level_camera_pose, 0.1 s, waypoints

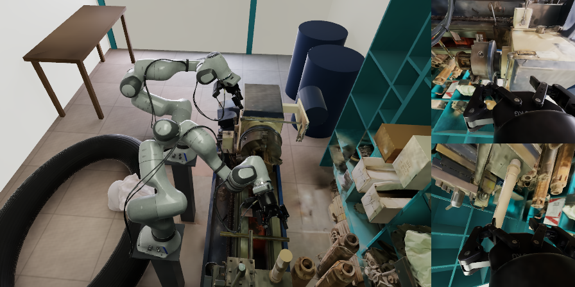R 265 1083 530, 27 37 -89, 89 27 38, 88. L 153 967 1256, 49 87 -7, 7 4 100, 88. Camera 1706, 0 72 70, 100 0 0
R566771382527537411589527538088 L538742564549587493507504600088

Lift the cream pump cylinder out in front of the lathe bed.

R569782378511520403597517515088
